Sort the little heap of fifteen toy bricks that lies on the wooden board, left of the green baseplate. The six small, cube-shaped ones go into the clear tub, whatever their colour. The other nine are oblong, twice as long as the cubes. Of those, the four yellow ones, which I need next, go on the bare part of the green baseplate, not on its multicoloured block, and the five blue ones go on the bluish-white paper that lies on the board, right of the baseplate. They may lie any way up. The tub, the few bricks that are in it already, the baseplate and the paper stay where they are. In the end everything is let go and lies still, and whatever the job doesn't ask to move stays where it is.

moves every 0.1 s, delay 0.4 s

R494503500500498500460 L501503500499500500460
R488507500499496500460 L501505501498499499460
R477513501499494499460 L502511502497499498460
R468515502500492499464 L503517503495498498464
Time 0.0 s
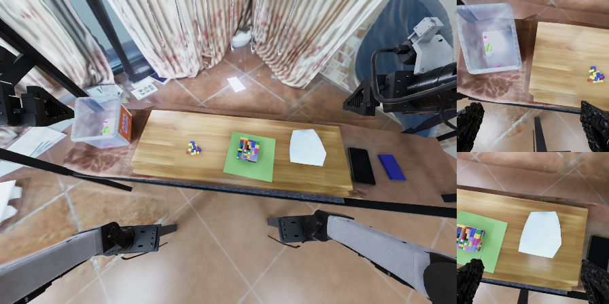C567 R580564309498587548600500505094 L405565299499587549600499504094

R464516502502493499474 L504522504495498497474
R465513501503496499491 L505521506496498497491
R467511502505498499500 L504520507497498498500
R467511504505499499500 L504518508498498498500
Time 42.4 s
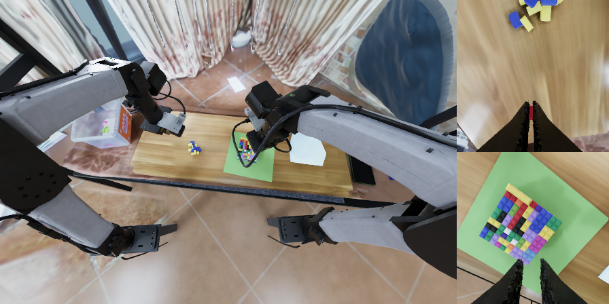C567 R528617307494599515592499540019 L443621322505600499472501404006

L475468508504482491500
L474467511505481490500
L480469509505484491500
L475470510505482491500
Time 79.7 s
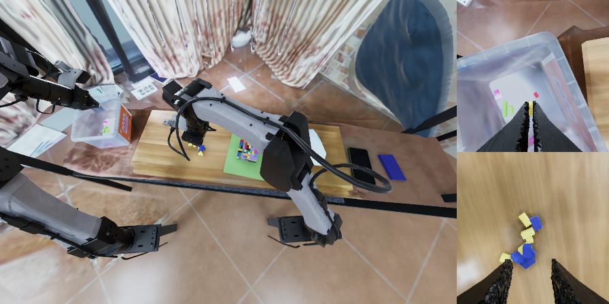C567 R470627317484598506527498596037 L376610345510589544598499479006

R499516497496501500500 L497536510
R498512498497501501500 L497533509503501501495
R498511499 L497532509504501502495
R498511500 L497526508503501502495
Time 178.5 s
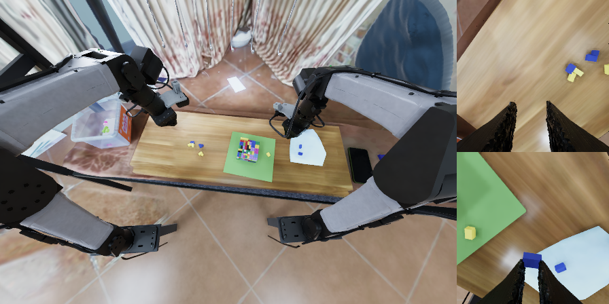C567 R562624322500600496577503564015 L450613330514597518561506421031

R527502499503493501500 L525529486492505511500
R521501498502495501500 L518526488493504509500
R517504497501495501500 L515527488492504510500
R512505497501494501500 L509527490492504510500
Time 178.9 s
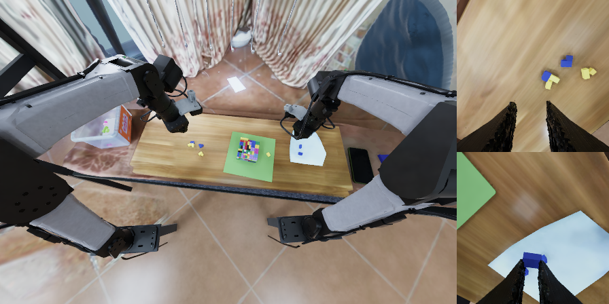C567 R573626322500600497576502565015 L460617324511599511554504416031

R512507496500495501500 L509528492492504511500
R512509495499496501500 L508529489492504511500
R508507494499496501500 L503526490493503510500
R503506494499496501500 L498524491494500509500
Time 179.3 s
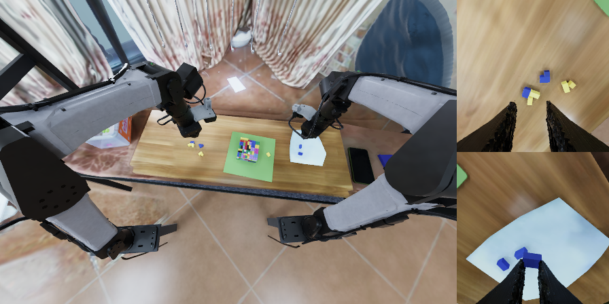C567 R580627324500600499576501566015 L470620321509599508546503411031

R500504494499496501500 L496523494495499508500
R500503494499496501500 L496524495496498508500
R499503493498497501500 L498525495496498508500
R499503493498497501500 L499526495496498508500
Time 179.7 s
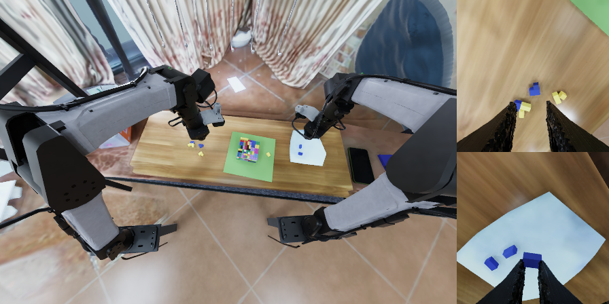C567 R583628324500600500575500566015 L476623319507600504541501409031

R499503493498497501500 L499526496496498508500
R499502493498497501500 L498526497497498508500
R500502493498497501500 L496523499497497507500
R500502493498497501500 L495521501498497507500
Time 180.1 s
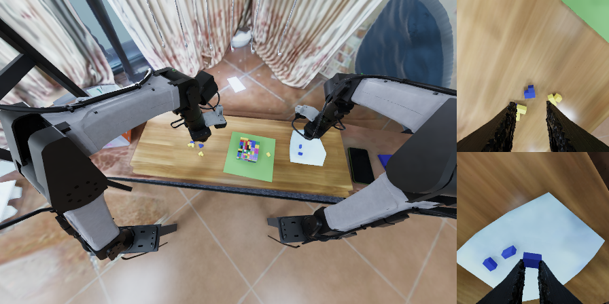C567 R584629324500600500574500567015 L478624318507600503540500408031

R499502493499497501500 L493521502498497507500
R499502493499497501500 L493521502498498507500
R499502493498497501500 L493520502498498507500
R500501493498497501500 L493520502498498507500
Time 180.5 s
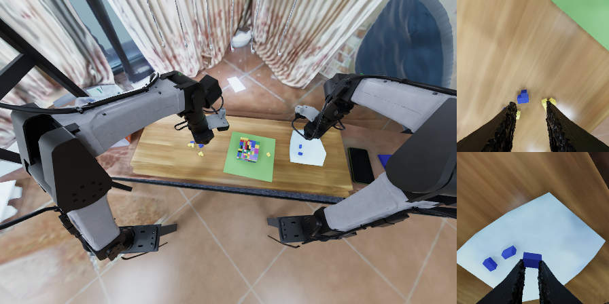C567 R584629324500600500574500567015 L480625316506600502540499408031

R499501493499497501500 L493520502498498507500
R499501493499497501500 L493520502498498507500
R499501493499497501500 L493520502498498507500
R500501493499497501500 L493518500498499506500
R500501493498497501500 L495510500499499504500
R500500494 L497503500
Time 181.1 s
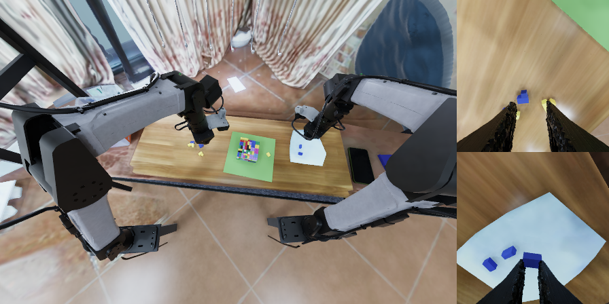C567 R584629324500600500574500567015 L480626316506600502541499409031

R499499495
R499499495
R499499495
R499499495
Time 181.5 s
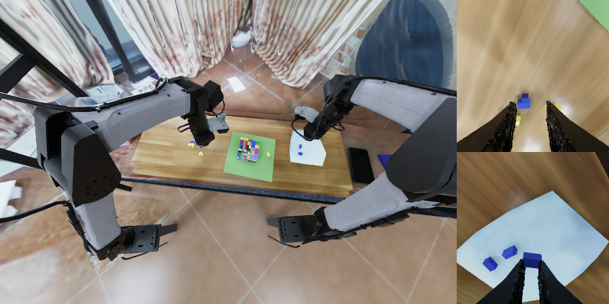C567 R584629324500600500574500568015 L478630317501600500542499409031

R499499495
R500499495
R499499496
R499499496
R499499496
R499499496
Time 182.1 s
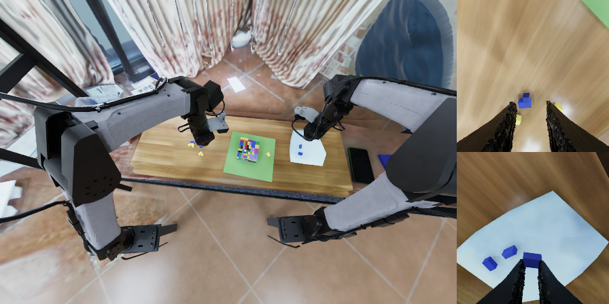C567 R584629324500600500573500569015 L478630317500600500542500409031

R499499496
R499499496
R499499496
R499499496
R499504495 L499496499
R498509495 L497492498
R498514496 L491486497
R499517501 L484480496
R500515506504500500500 L474477494501493499500
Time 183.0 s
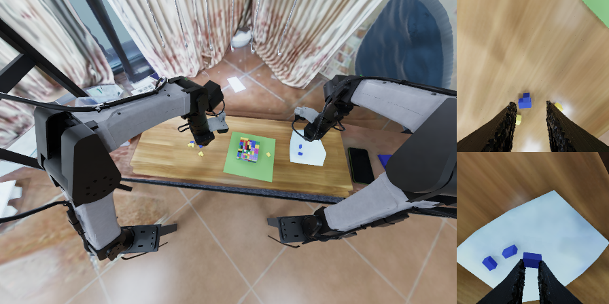C567 R584630323499600499572501569015 L478630317500600500542500409031

R500514508505500500500 L465473493502486497500
R500509510505500500500 L459470494503480495500
R501505511504500499500 L461469499506476493500
R501504510504500499514 L464472500507475493500
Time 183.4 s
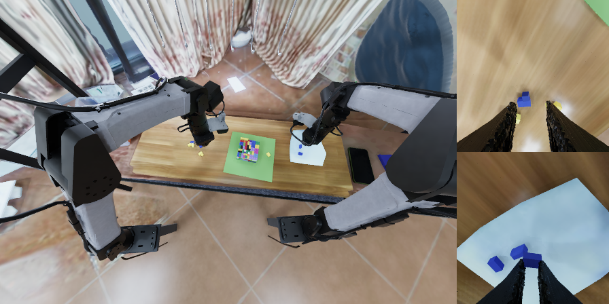C567 R583633319499600495572505569015 L478630316500600499542500409031

R501504510504500499511 L468476499507475492500
R500495509503500499506 L469477500507475491500
R500487508 L470477500508474491500
R494473507 L471477501508474490500
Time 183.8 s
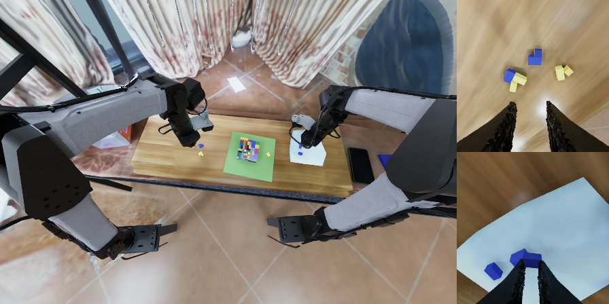C567 R583636319498600496572504569018 L464625313499600499558499419031

R488460507 L472477501508475490500
R489464506 L484481502507482491500
R478466503503502500500 L486482502507484491500
R468471499503504500500 L487483502506485491500
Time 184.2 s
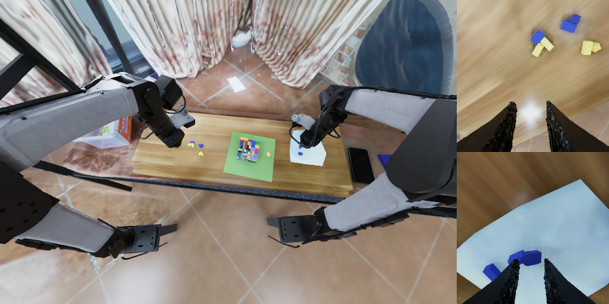C567 R583635319498600496572504569026 L451622311501600502577500436031

R462472500503505501500 L485483500506484491500
R457472502505505501500 L481481501507482491500
R457473503506507501500 L481481500507483492500
R457475503506507501500 L483482500507484492500
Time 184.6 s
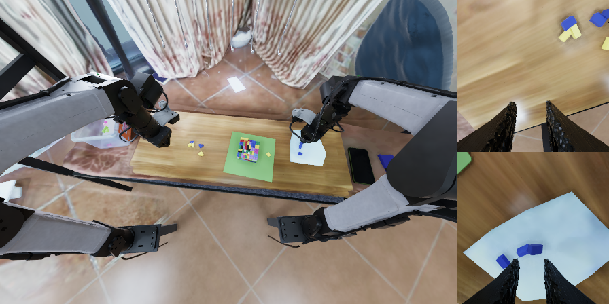C567 R579628320498600497571503570026 L443619309503600505588500453031

R456477503506508502514 L482482501507483492500
R455478504506508502514 L481483500507483492500
R457478504506508502507 L482482501508483492500
R455479504506508502500 L481482501508483492500
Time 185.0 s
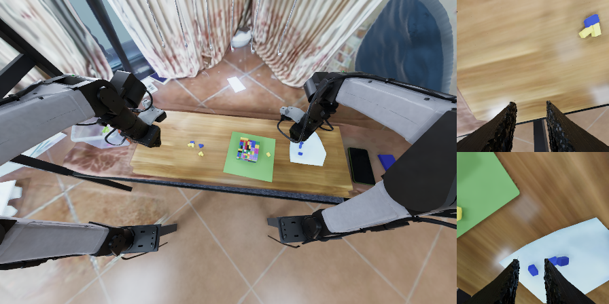C567 R568625319498600497571504571026 L437617308505600507594498467031

R454480504506509502500 L482482501508483492500
R456483503505509502500 L482483501508484492500
R455486503505509502500 L483484501508484493500
R455490503504509502500 L484484501508484493500
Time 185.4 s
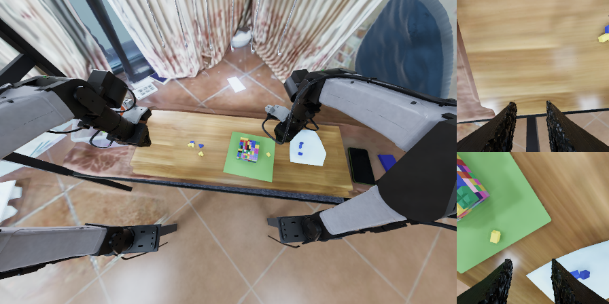C567 R552622318497600499572503569039 L428615307506599511599496486031

R456494504503508502500 L486484502508484493500
R454497504503508502500 L488484502508489494500
R454499504503508501500 L490485503507494495500
R454498505503508501500 L492486502507497496500
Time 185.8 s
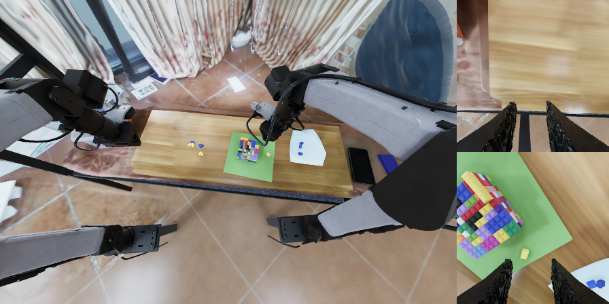C567 R540619318496600503574501568039 L421613306507599514600493501031

R453497506504508502500 L496487502506499496500
R453497506504508502500 L499487502506501496500
R455498505504508501500 L502487503506501496500
R453500505504508501500 L503487503506502497500
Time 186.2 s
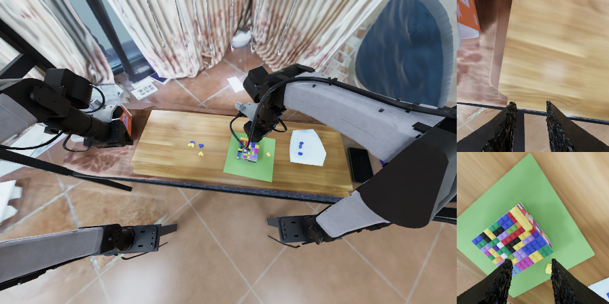C567 R524618316494600504575502566039 L415611305507598516599491515031

R454502504504508501500 L503487503506502497500
R457504504504508500500 L502487503506502497500
R457507504504508500500 L502487503506502497500
R457510505505508500500 L503487503506502497500
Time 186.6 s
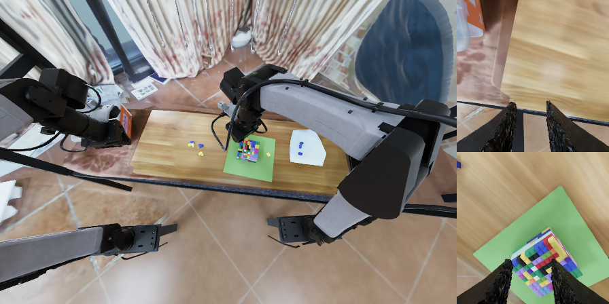C567 R510618316491599506577503564039 L414611305507598517598490517031

R459512505505507500500 L502487503506502497500
R462514506505507500500 L502487503506502497500
R465513508506507500500 L502487503506502497500
R469511510507507501500 L502487503506502497500
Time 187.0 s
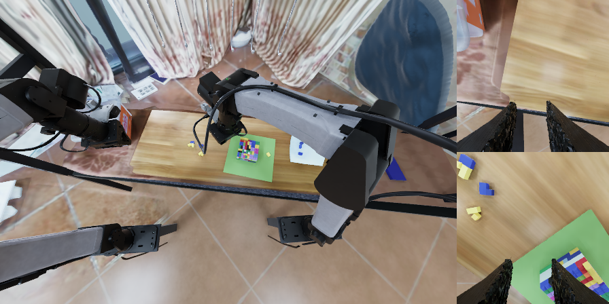C567 R496620315489599507578504562039 L414611305507598517598490517031

R473509510507507501500 L502487503506502497500
R479505511507506501500 L502488503506502498500
R481504512507505501500 L502491502504502499500
R482504512506504501500 L502495502503501499500
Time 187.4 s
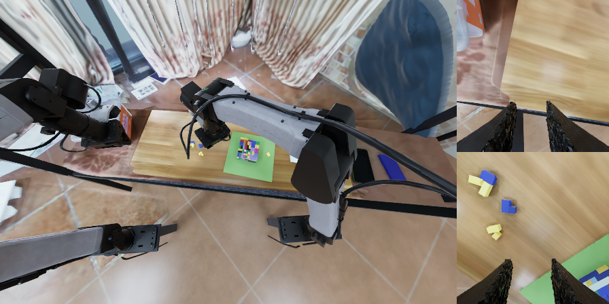C567 R487624313490599506580504560039 L414611305507598517598490517031

R482505511506503501500 L501498502
R482506509506503501500 L501498502
R482506508506503501500 L500498502
R481506509506503501500 L500498502
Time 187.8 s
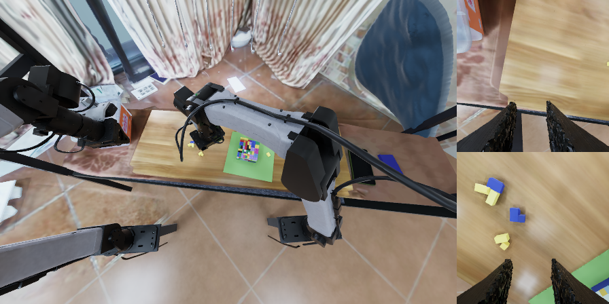C567 R482627313491599507581503558039 L415609305510597521598487515031

R481505510506503502500 L500498502
R485503510506503501500 L500498502
R488502510506503501500 L500498502
R488500510506503502500 L500498502
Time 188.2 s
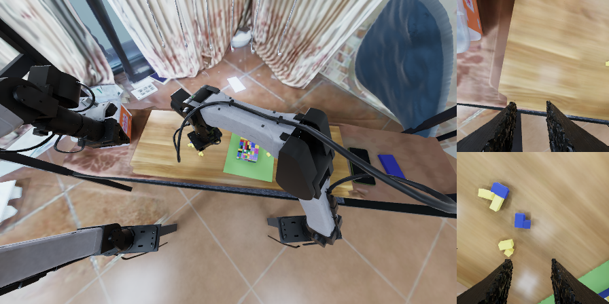C567 R480629313492599507581503558039 L415608305510597521598487515031

R489500510506503501500 L499499502
R489501510506503501500 L499500502
R489501510506503501500 L499500502
R489501509506503501500 L500500502
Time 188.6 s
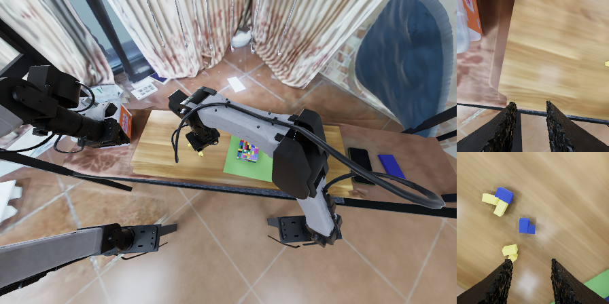C567 R478630313491599507581503558039 L415608305510597521598486515031

R489501509506503501500 L500500502
R490501509506503501500 L500500502
R489501509506503501500 L500500502
R490501509506503501500 L500500502
R490501509506503501500 L500500502
R489501509506502501500 L500500502
R490501509506502501500
R489501509506502501500
R489501509506502501500
R489501509506502501500
R489501509506502501500
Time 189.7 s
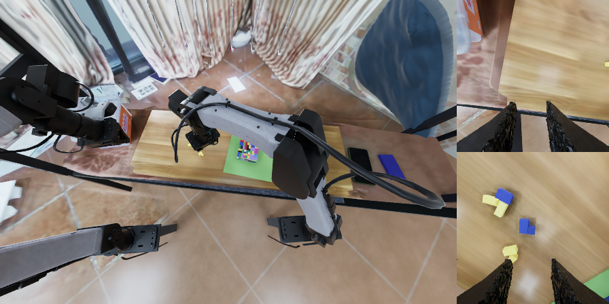C567 R478629313491599507582503558039 L415608306510597522598486515031

R489501509506502501500
R490501508505502501500
R493500507504502502500
R497499506502502501500
